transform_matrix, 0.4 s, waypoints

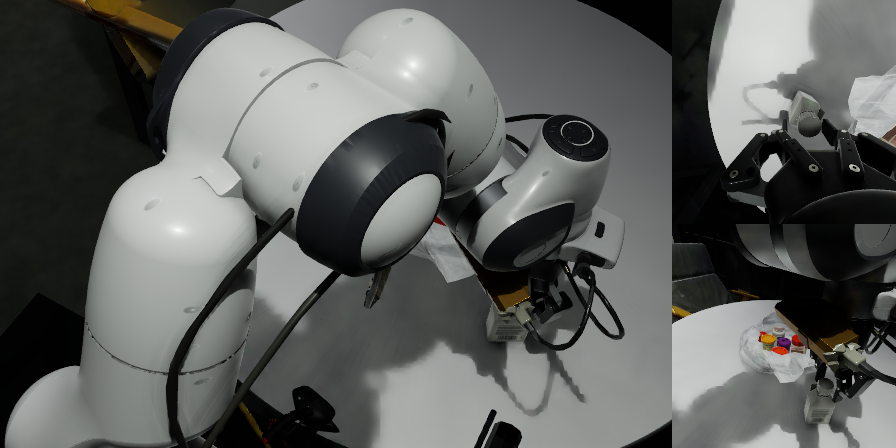R 496 -195 107, 0 -2 -100, 62 79 -1, 55. Camera -90 -233 1101, 48 27 -83, 48 -87 0
matrix: -0.788 0.616 0.000 0.496 0.616 0.787 -0.018 -0.195 -0.011 -0.014 -1.000 0.107; gripper: 0.055

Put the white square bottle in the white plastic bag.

matrix: -0.777 0.630 -0.002 0.496 0.630 0.777 0.001 -0.189 0.002 -0.001 -1.000 0.108; gripper: 0.014
